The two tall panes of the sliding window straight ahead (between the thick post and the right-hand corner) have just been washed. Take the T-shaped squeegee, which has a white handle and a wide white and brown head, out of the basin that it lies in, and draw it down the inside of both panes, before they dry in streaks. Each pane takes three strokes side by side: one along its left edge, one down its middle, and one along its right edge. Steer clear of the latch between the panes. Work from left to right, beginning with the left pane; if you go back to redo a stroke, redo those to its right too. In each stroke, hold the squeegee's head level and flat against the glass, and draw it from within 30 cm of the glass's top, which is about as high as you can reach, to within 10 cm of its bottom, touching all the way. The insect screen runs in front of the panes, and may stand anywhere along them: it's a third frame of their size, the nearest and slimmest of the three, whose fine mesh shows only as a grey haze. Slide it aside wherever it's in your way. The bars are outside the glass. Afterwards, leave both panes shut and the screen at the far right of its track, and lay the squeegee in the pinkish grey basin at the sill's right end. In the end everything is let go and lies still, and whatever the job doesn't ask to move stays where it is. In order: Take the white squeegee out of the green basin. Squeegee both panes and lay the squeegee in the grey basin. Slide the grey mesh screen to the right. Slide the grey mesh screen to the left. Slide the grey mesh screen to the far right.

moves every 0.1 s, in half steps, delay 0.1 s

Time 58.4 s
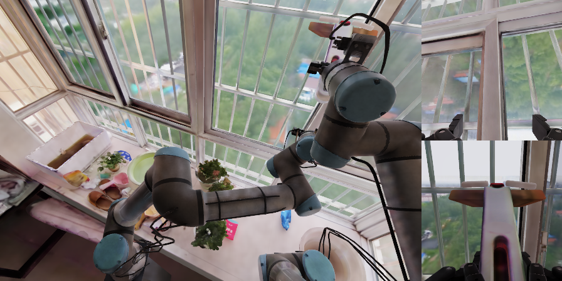C547 R596560381537524590592500461051 L622645392549550571418500557088

L497496499
hold
hold
hold
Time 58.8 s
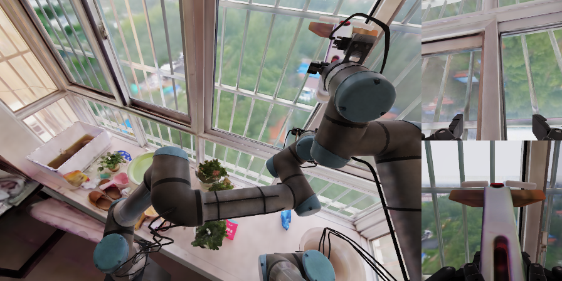C547 R596560381537524590592500461051 L621644392549550571418499557088

hold
L487496511
L449482542497496503500
L387464586494492508500
L305442635492486513500
L325450620493488511500
L257438642490484514500
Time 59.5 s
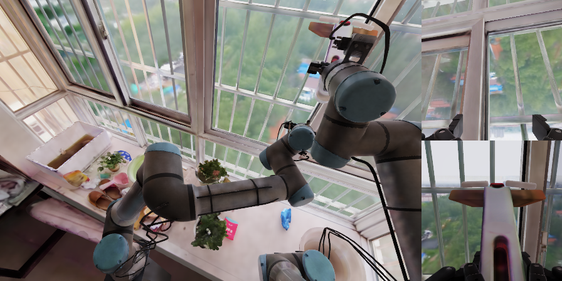C547 R596560381537524590592500461051 L607639403545553572416498554088

L310454606491486511500
L229444624488482515500
L284458593491486509500
L191450605485480513500
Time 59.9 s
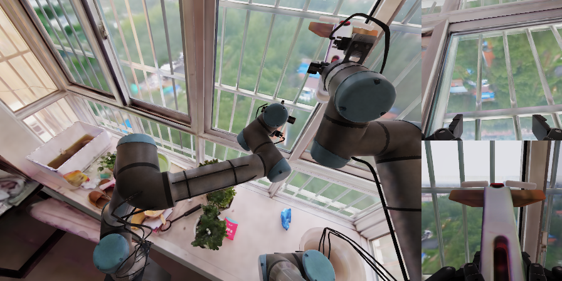C547 R596560381537524590592500461051 L580633417537559572413495549088

L255462575489484510500
L160460575484478514500
L232472551487484511500
L298482534490488508500
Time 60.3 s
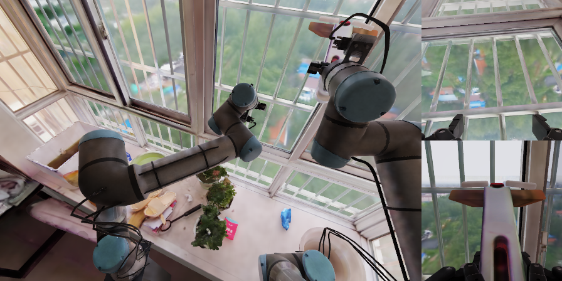C547 R596560381537524590592500461051 L545627427529564571410494542088

L220484520484482509500
L280492510487486506500
L169496488480478509500
L235500483484482508500
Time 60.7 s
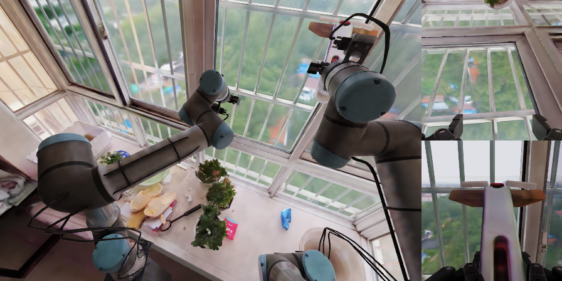C547 R596560381537524590592500461051 L516626430522569569407493537088

L298502483487486504500
L233514452483482506500
L294514457487486504500
L204530415480478504500
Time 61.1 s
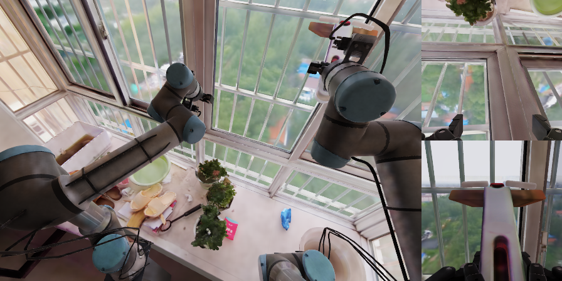C547 R596560381537524590592500461051 L482626426515574565405493530088

L267526426484482503500
L212544381478478503500
L282538404484482501500
L248556363479478501500
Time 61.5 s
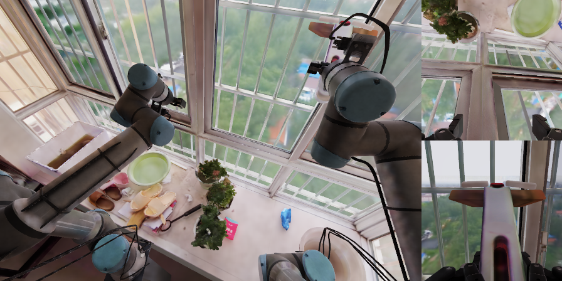C547 R596560381537524590592500461051 L451630414508579560403493522088

L314546391483484499500
L293562358480480498500
L294574337480478498500
L337564365485482499500
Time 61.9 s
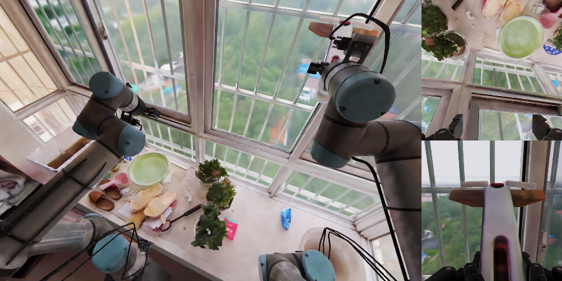C547 R596560381537524590592500461051 L425637398504584554401495514088

L348568359484482497500
L375564373486484496500
L404554395489488497500
L435540427491492499500
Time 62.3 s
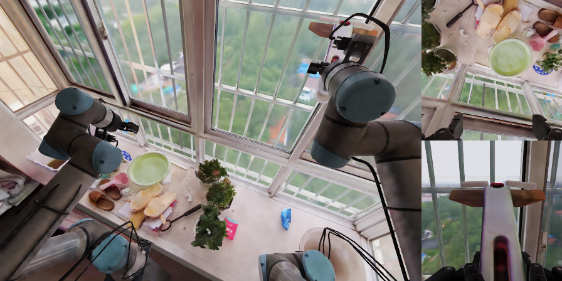C547 R596560381537524590592500461051 L411643384502587550400497509088

L462526456494494500500
L480514477
L490508489
L494504496
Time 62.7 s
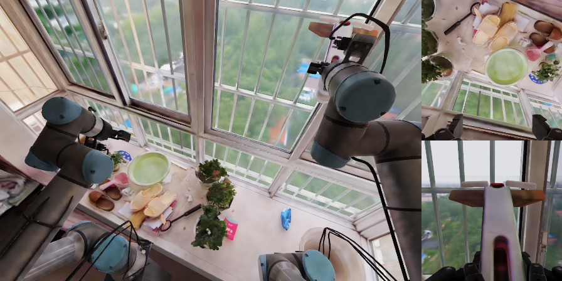C547 R596560381537524590592500461051 L406646379501588548400497506088

L497502497
hold
hold
hold
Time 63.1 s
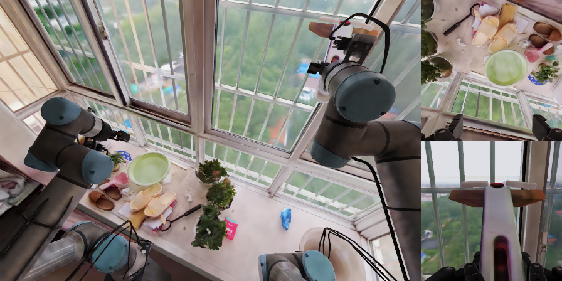C547 R595560381537524590592500461051 L406646378500588548400497506088

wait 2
R489498506
R478498509502500499490
R467498515504500499490
R460496520506500498490
R458496520505500496490
R456496521505502496490
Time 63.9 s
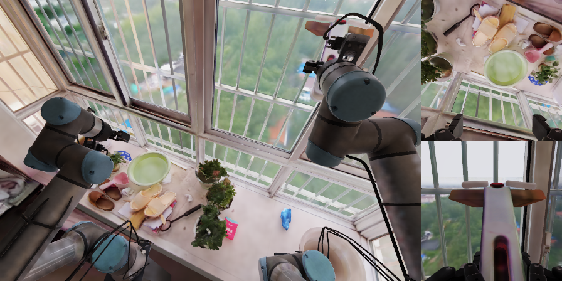C547 R591560383537522590592500462051 L406646378500588548400497506088

R454496520506502498490
R456498519506502498490
R456498519506500498490
R456498521506500498490
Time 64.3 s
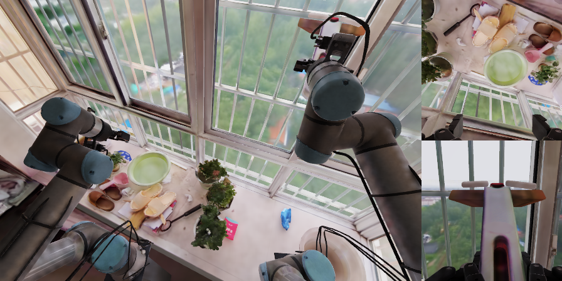C547 R586559385538520590592500461051 L406646378500588548400497506088

R457496523506500498490
R457496523506500498490
R457496523506500498490
R455496523506500498490
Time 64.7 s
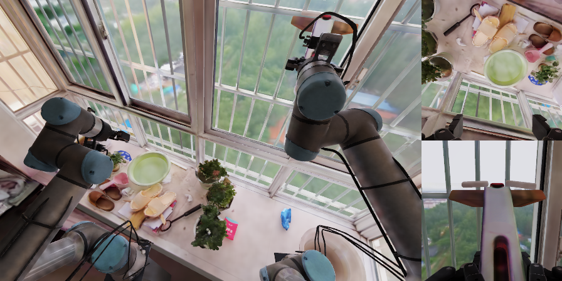C547 R581559387538518591592500461051 L406646378500588548400497506088

R455498523506500498490
R459498522
R460498524506500498490
R460498524
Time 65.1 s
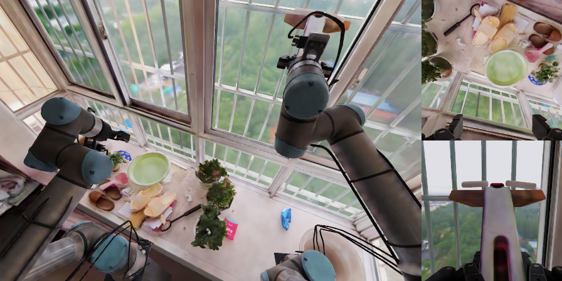C547 R576559390538515591592500461051 L406646378500588548400497506088

R458496525506500498490
R458496527505500496490
R458496527505500496490
R458498527505500496490
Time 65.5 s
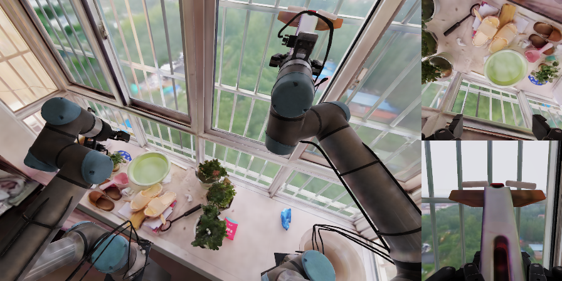C547 R571558393538513591592500461051 L406646378500588548400497506088

R458498527506500498490
R460498526
R460498526506500498490
R460498526
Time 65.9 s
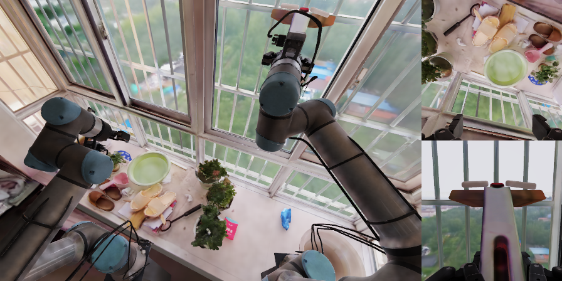C547 R566558397538510592592500461051 L406646378500588548400497506088

R461498528506500498490
R459498528
R460498530506502498490
R460498530505502496490
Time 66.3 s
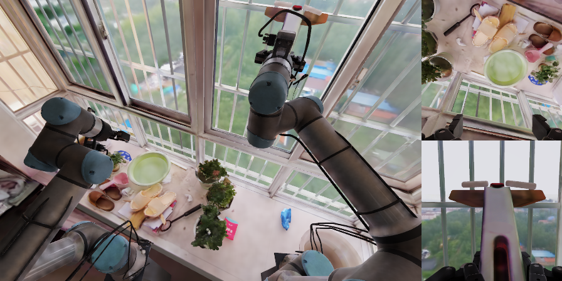C547 R562558400539509592592501461051 L406646378500588548400497506088

R460498530505500496490
R463498527
R463498529506500498490
R463498529
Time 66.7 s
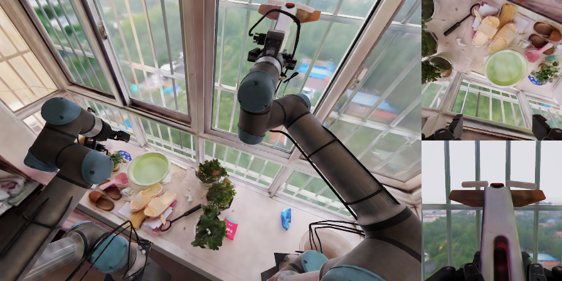C547 R556557403539506592592500461051 L406646378500588548400497506088

R462496532506500498490
R462498532
R460498532505500496490
R460498532
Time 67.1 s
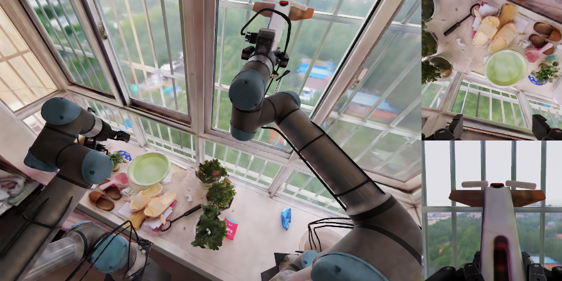C547 R553557407539504592592501461051 L406646378500588548400497506088

R460498532505500496490
R464498531
R464498531506500498490
R465498533
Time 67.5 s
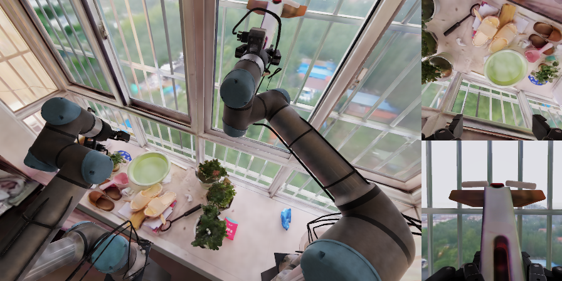C547 R547557411539501592592500461051 L406646378500588548400497506088

R463498534506500498490
R463498534
R463498534506500498490
R463498535
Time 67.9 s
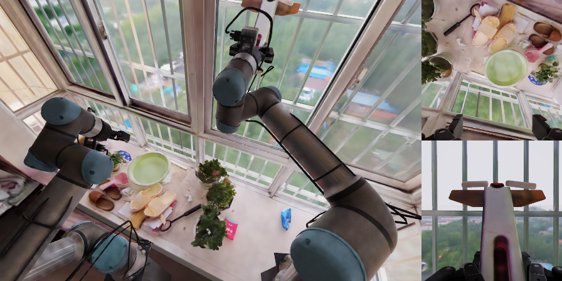C547 R544556414539499592592500461051 L406646378500588548400497506088

R463498535506500498490
R465498533
R465498533505500496490
R465500533
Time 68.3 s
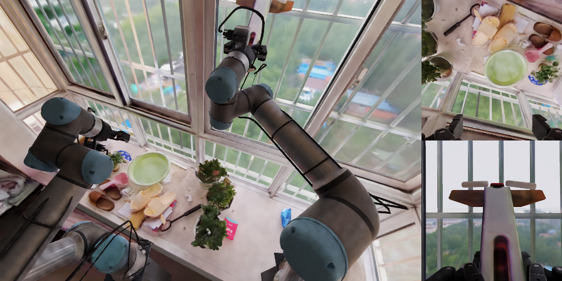C547 R539556419539497592592501461051 L406646378500588548400497506088

R463500534505500496490
R463500534
R463500535506502498490
R463498535
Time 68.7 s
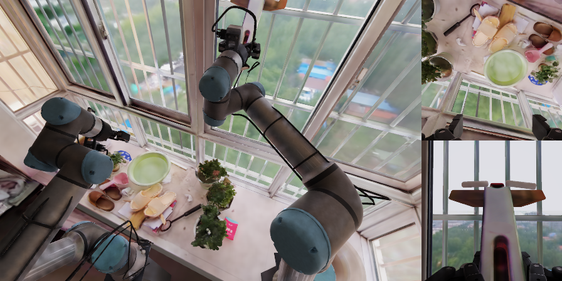C547 R535556423539494592592500461051 L406646378500588548400497506088

R463498535506500498490
R463498534
R463500534
R463500534503500497490
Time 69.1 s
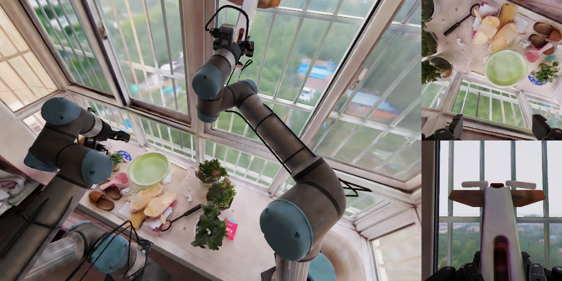C547 R531555426539492592592501461051 L406646378500588548400497506088

R463500534505500496490
R465500533
R466500530
R470500529504500499490
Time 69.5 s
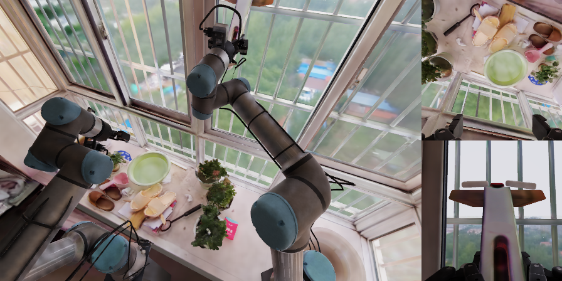C547 R527555430539490592592500461051 L406646378500588548400497506088

R471500527
R474500523504500499490
R476500523
R479500520
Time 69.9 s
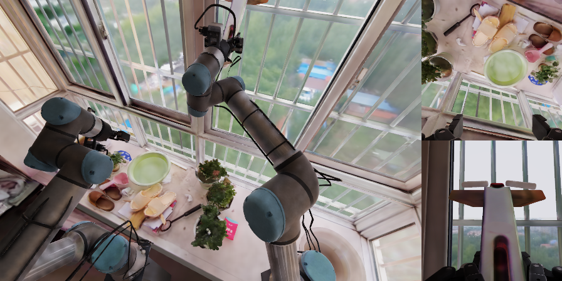C547 R523555434539489592592500461051 L406646378500588548400497506088

R480500517
R485502513
R492502513
R496502514
